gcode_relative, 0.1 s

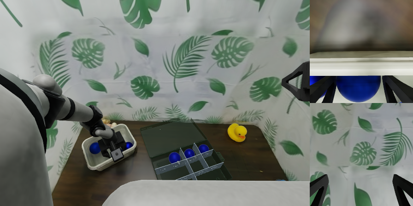R 319 -259 516, 79 -2 -61, 2 100 0, 89. L 402 241 39, -14 -11 -98, -51 86 -2, 60. Base. Camera 62 60 708, 71 0 -71, 1 -100 0

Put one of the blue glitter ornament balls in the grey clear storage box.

T2 G91 G1 X-0.2 Y-0.6 Z-1.1 A0.0 B0.0 C0.0 S61.4
